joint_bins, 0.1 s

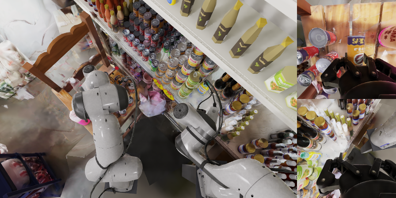R joints 25 -31 20 -155 -14 104 -33, 248 -162 363, 0 -53 -85, -98 17 -10, 89. L joints 6 40 17 -120 -19 150 71, 474 508 63, -13 -3 -99, 56 82 -10, 56. Camera 72 133 1335, 30 2 -95, 8 -100 0

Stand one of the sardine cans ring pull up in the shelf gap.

133 126 130 129 127 132 122 255 128 128 128 128 128 128 128 45
